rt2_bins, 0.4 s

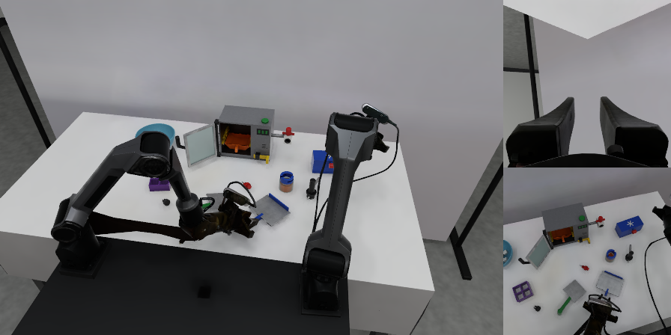R 518 -449 196, 75 -48 -45, 59 80 14, 24. L 247 -92 32, 66 -54 -52, 64 77 0, 29. Camera -498 -229 888, 75 13 -65, 18 -98 0

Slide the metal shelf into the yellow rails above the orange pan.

0 128 128 128 128 128 128 193 131 125 121 128 128 128 179
